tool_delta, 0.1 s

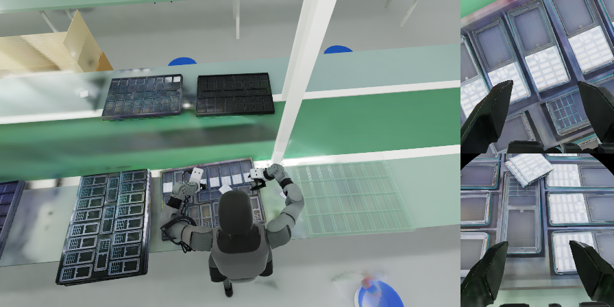R 81 1122 468, -70 71 -10, -13 1 99, 65. L -192 1100 455, 10 86 50, 96 5 -28, 67. Camera 1161, -2 87 50, 100 3 0

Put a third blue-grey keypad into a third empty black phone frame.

R500500500500500500501 L506568507484489528501
